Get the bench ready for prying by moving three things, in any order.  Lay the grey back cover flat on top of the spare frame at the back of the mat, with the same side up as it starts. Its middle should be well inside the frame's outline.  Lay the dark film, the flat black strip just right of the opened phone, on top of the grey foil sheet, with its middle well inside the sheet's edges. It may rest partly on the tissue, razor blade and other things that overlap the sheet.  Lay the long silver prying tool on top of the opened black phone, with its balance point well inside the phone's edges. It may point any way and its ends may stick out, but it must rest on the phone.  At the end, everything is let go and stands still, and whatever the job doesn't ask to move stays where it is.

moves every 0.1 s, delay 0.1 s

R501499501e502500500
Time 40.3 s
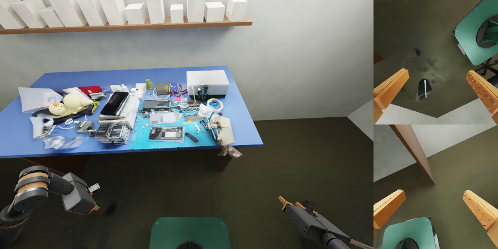C552 R607661270501570571594524475072e597601142 L395660268503599489574490433072e357631223 E500553

R503497504501500500500e506501501
R509492509504500499500e512502501
R515488513506500498500e518502502
R519484517507500497500e525504504
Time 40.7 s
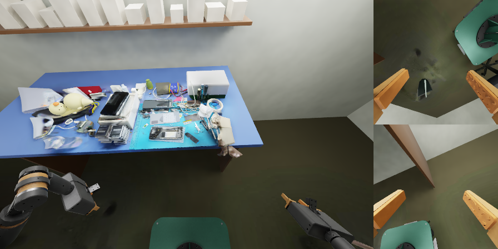C552 R611658274502566575594524476072e603602143 L395660268503599489574490433072e357631223 E500553

R521477522509499497500e531505506
R522471526511499497500e535504508
R523465529512498497500e540503511
R521459531513496497500e545502513
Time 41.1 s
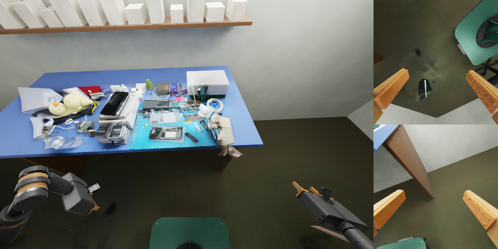C552 R622645285504552585595523481072e617604146 L395660268503599489574490433072e357631223 E500553

R519452534515495497500e548499516
R514447534516493498500e550496519
R507441533516490498500e553492522
R500437531515488498500e554488525
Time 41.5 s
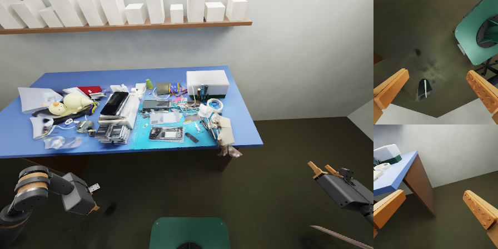C552 R628620301495528596597524497072e639602155 L395660268503599489574490433072e357631223 E500553

R493434528515486498500e553484528
R485433524514484498500e552479531
R477435518512482498500e551474533
R470438512510480497500e548468534
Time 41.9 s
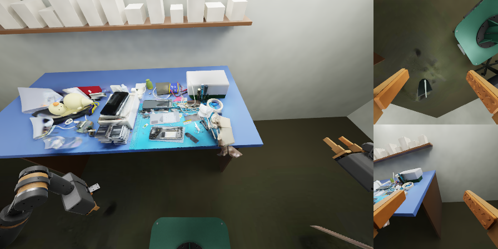C553 R622590312473507596594521525072e660593167 L395660271503599489573490432072e357631227 E500553

R465443505507478495500e545462535
R460449499504478494500e541456535
R458457492501478492500e535452535
R457466486498478490500e529450534
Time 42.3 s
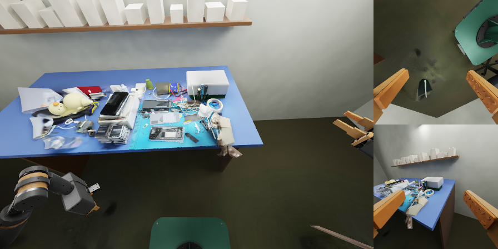C553 R604567311442505581581511558072e677575182 L395660271503599489573490432072e357631227 E500553

R461475484496480488500e523447532
R463483480494482487500e518444530
R468491478492485485500e512442527
R474498478491487483500e506442524
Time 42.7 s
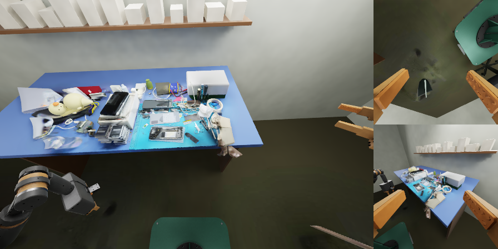C553 R589559302425525561563505577072e686552195 L395660271503599489573490432072e357631227 E500553

R480502478490489482500e501442522
R487505479490493481500e496444518
R492508480490496480500e491447515
R497508482491498480500e487447512
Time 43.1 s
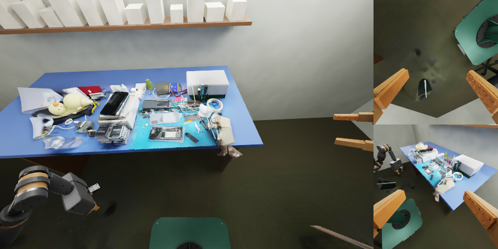C553 R582562292430555544554502584072e685528203 L395660271503599489573490432072e357631227 E500553

R504507486493501480500e484451508
R507507488493502482500e482455506
R508505490494503483500e481459505
R510504492496505483500e481464504
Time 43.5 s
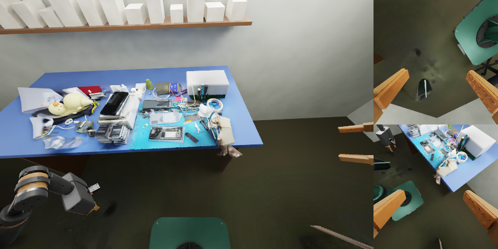C553 R585564286450578539557495582072e678509206 L395660271503599489573490432072e357631227 E500553

R511503494497505485500e482469502
R510501495498505488500e483474500
R509500496499505490500e485479499
R507500497499504492500e488484500
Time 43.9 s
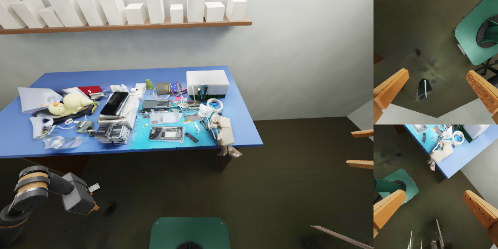C553 R590565284470587540562486577072e671497206 L395660271503599489573490432072e357631227 E500553

R505500498499502494500e491489501
R502500499500501497500e495494501
Re498498500
hold
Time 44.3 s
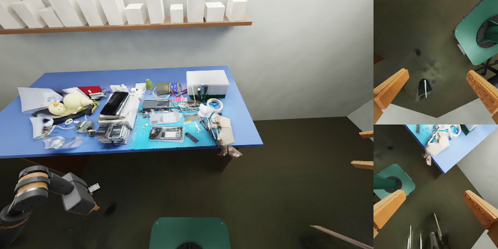C553 R592564284477588540563482575072e668493206 L395660271503599489573490432072e356631227 E500553

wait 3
L499500500e499499500
L495501499499499501500e495497501
L489501499497497502500e490494501
L483501499496495503500e486491502
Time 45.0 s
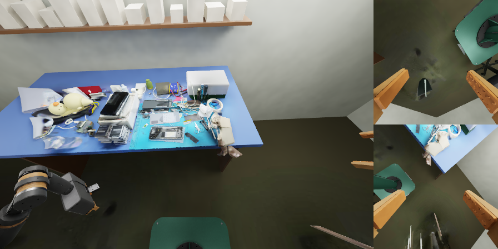C553 R592565283477589540563483575072e668493206 L393660271502599486574490434072e354629227 E500553

L478500499496494504500e482488502
L474499498495492505500e478485502
L470497498494490505500e475481503
L466494499494489505500e473478503
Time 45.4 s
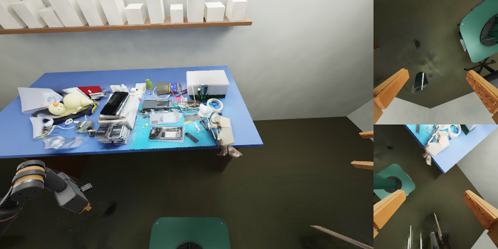C553 R592565283477589540563483575072e668493206 L383660270498598478582490444072e345623228 E500553

L464490500495487506500e471474504
L463486501495485505500e470471504
L462482503494484505500e470467504
L462477504495482505500e471464505
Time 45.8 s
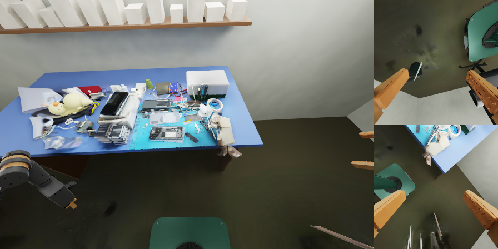C553 R592565283477589540563483575072e668493206 L367654270496595469593492465072e333610230 E500553

L464471506497481504500e472461503
L468465509498480503500e473458504
L471460512499479503500e476456504
L475455514501479502500e478455503
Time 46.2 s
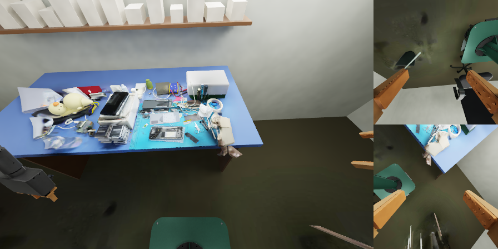C553 R592565283477589540563483575072e668493206 L354639273503593465600495496072e321593231 E500553

L480450515502480500500e481453502
L486446517503480499500e484452502
L492441518504481498500e486451501
L497438518505483497500e490451500
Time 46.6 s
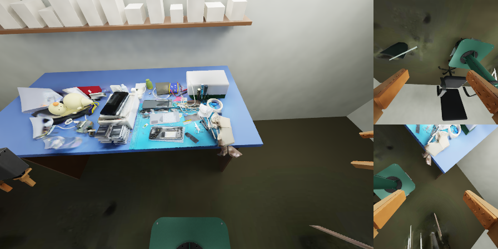C553 R592565283477589540563483575072e668493206 L349616280516594471596492526072e314572232 E500553

L503436518506484496500e493453499
L508434516507486495500e496454499
L513434514507488494500e498456498
L517435511507490494500e500458499
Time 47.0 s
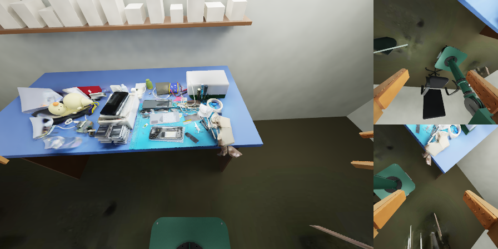C553 R592565283477589540563483575072e668493206 L353587287529594485587480546072e312553232 E500553

L521436508507492494500e502461499
L523441505505494494500e503464499
L524446501505496494500e504467499
L524450498505497495500e505472497
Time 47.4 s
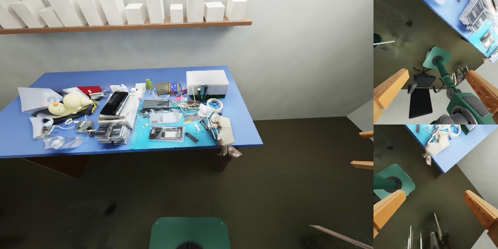C553 R592565283477589540563483575072e668493206 L363561289540592496579468552072e313537232 E500553

L523456497504498495500e505475498
L520464496503499496500e505480499
L516472495503500497500e504485499
L512481497e503489499
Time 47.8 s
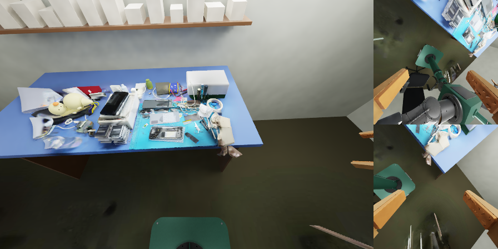C553 R592565283477589540563483575072e668493206 L372545287546589502576460551072e315528231 E500553

L507489498501500499500e502493499
L502497499e500498499
hold
hold
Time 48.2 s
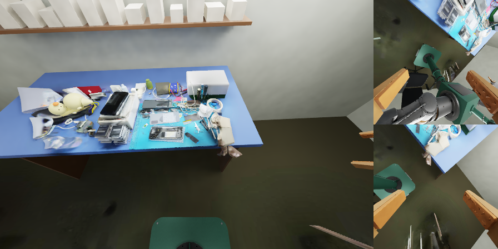C553 R592565283477589540563483575072e668493206 L374542287547588503575459551072e315526231 E500553

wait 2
B505502501
B510503501
B514504501
B517505501
B518506501
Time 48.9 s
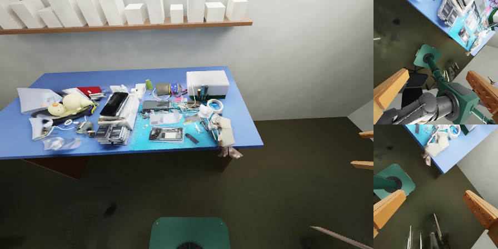C552 R591565284476589540562483576072e668493207 L373542284547588504575459552072e315526227 E500553

B518506502
B519506501
B519506501
B519506501
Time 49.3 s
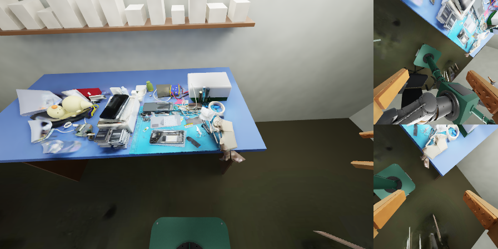C553 R590568279476589540563483576072e667497202 L373546282547588503575459551072e314530225 E500553

B518506501
B518506502
B518506502
B518506502
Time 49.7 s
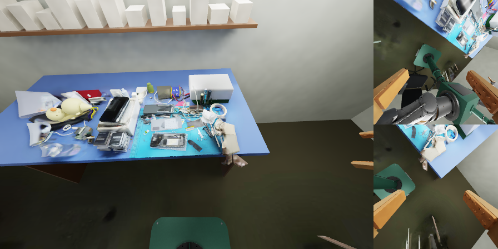C553 R592566279476589540562483576072e670495203 L375543279547588504575459552072e317527223 E500553

B518506501
B518506501
B518506501
B518506501
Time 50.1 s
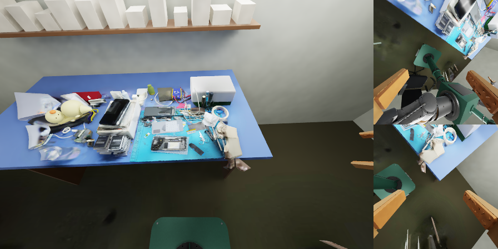C553 R590568279476589540562483576072e667497203 L372546279547588504575459552072e314530222 E500553

B519506502
B519507502
B519507501
B518507501
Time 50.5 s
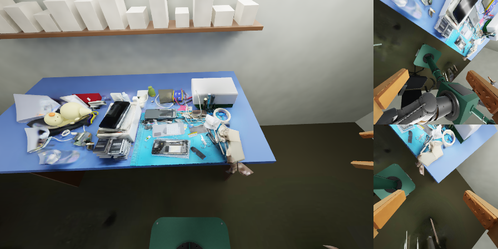C553 R593567279476589540562483576072e671495203 L375544280547588503575459552072e317528223 E500553

B518506502
B518506501
B518506501
B518506501
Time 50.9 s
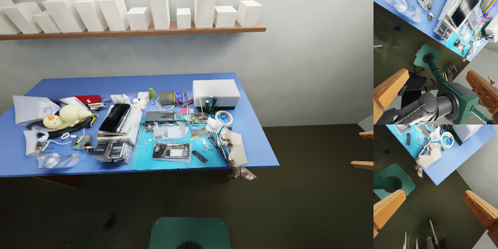C553 R592566278476589540563483576072e669494201 L374543281547588503575459551072e316527224 E500553

B519506502
B519506502
B519506501
B518506501
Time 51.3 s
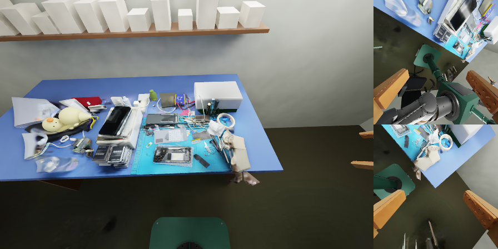C553 R594566284477589540563483575072e671495207 L376544288547588503575459551072e318527232 E500553

B518506501
B518506501
B518506502
B518506502
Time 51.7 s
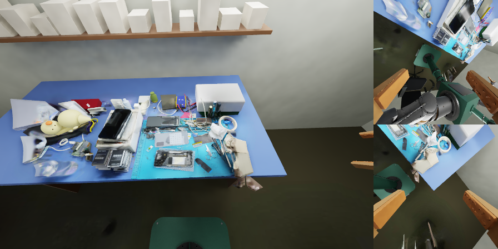C553 R591564281476589540563483576072e668493204 L373542283547588503575459551072e315526226 E500553

B518506502
B518506501
B519506501
B519506501
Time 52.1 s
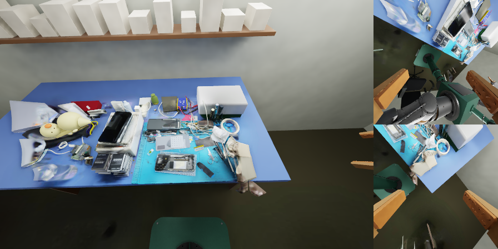C553 R590566282476589540562483576072e668494205 L372543282547588504575459552072e314527226 E500553

B519506501
B518506501
B518506502
B518506502
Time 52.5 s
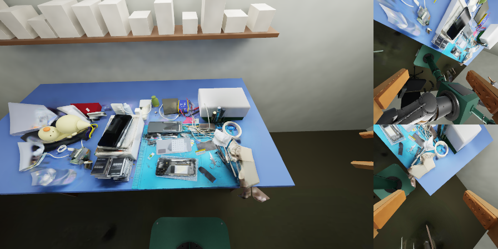C553 R589565281476589540563483576072e667494205 L372542282547588503575459552072e314526226 E500553

B518506502
B518506501
B518506501
B518506501
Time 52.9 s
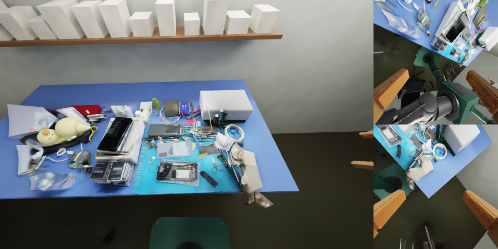C553 R591564281476589540562483576072e669493205 L374541282547588503575459552072e316525225 E500553

B519506501
B519507501
B519507502
B518507502
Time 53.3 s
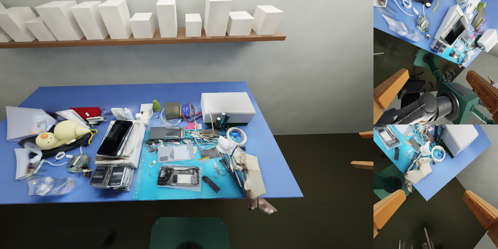C553 R589566281476589540563483576072e666494205 L371543283547588503575459551072e313527227 E500553

B518506502
B518506501
B518506501
B518506501
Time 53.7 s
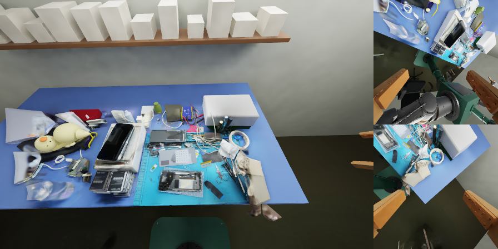C553 R592563282476589540562483576072e670492206 L374540282547588504575459552072e317524225 E500553

B518506501
B518506501
B514505501
B509503501
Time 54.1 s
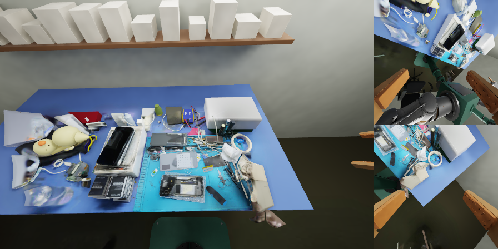C553 R594564281476589540562483576072e672492204 L376541282547588503575459552072e318525225 E500553

B505502501
hold
hold
hold
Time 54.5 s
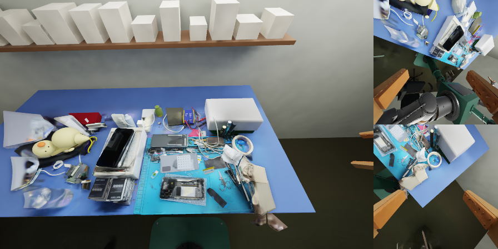C553 R593565277476589540563483576072e669494200 L375543279547588503575459551072e317525223 E500553

hold
L501500503e501497501
L505500508502501503500e504489503
L509502516504504507500e508478507
L514505523505507510500e514469512
L519508529506510513500e519462518
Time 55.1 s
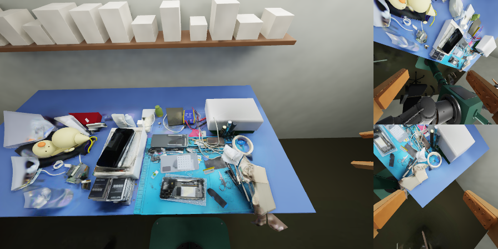C553 R593565277476589540563483576072e669494200 L379543286539592506581462544072e321517227 E500553

L525513535506514516500e526457525
L532519539507518518500e534455532
L539527541507522518500e541458539
L547535540506527518500e549463546
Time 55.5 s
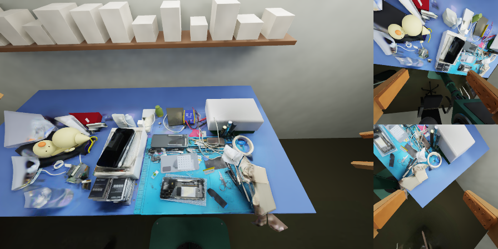C553 R593565277476589540563483576072e669494200 L393551303518598510597481516072e335501240 E500553

L555545536504532519500e557470553
L562555529502537517500e564479557
L568564519500540515500e567490557
L572570507499541512500e570501555
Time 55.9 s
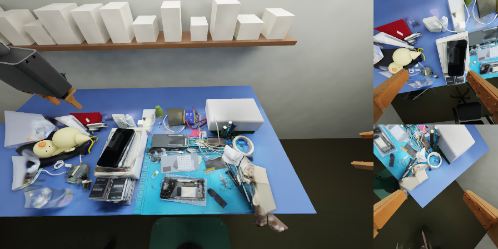C553 R593565277476589540563483576072e669494200 L419573317499599513592506461072e361491261 E500553

L574574494497542509500e570510551
L571574480495542507500e569518545
L567572468494540504500e565524538
L560565461493536502500e558526530
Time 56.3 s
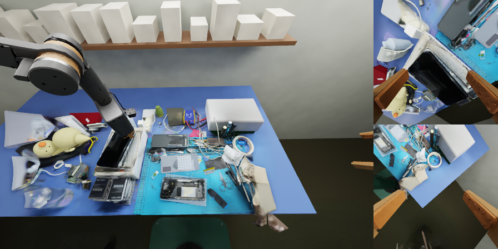C553 R593565277476589540563483576072e669494200 L451604311497600509549510413072e389496280 E500553

L551556457493531501500e552526522
L540545459494525499500e541523515
L528531467495518499500e529518510
L515517480497510500500e517511505
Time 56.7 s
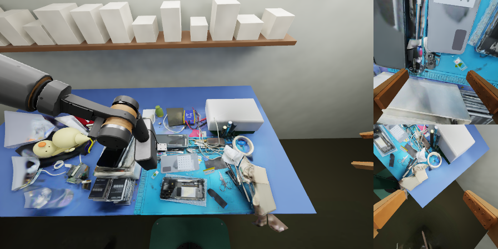C553 R593565277476589540563483576072e669494200 L469623294499600501512501401072e407505288 E500553

L506507493499504500500e506504502
L501502499
hold
hold
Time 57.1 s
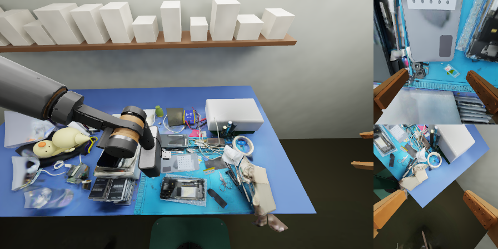C553 R593565277476589540563483576072e668493201 L470625293499600500508500400072e410507289 E500553

hold
R500500502499501500500e498497503
R500501508497505499500e491488510
R499503516495509499500e483478520
R496505523493512498500e474471531
R492509530492515498500e465467543
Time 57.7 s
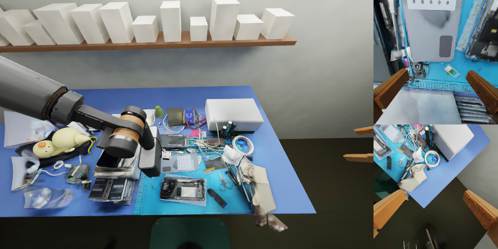C553 R592566283482592536572487568072e661486210 L470625293499600500508500400072e410507289 E500553

R485514535492516497500e456468553
R478520538491517496500e447472563
R467528539491517497500e440480571
R455537537492516498500e434491576
